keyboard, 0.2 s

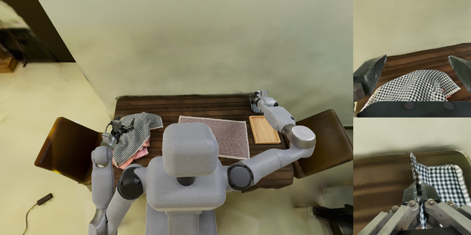R 597 1148 828, 11 75 65, 99 -11 -5, 9. L -299 980 579, 24 26 94, 97 1 -26, 88. Camera 1214, 1 86 51, 100 -1 0

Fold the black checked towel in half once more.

R> d39 f1 s3 j3 x9
